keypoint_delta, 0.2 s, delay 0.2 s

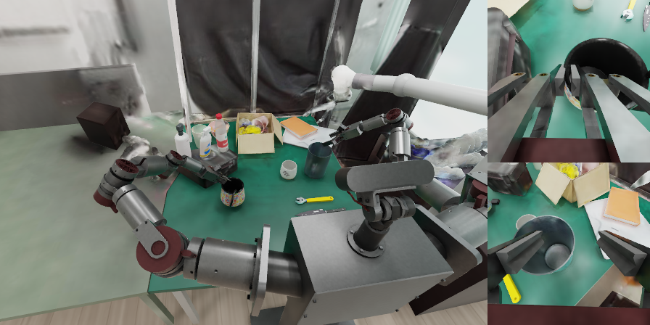R 445 797 1007, -57 71 42, 59 0 81, 81. L -92 894 804, 55 77 32, 50 0 -86, 8. Camera 1004, -1 69 72, 100 1 0

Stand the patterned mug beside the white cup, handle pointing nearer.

R499501499496500496501501504 L582497585481503529483502511
